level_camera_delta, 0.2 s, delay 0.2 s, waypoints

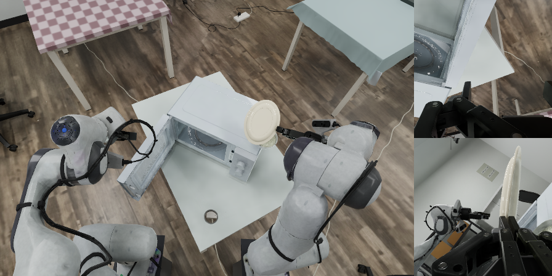R 293 810 512, -94 -27 22, -11 82 56, 6. L -307 784 463, 4 88 48, -100 0 7, 88. Camera 1177, 1 86 50, 100 -2 0

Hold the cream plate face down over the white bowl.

R515510474465507521494
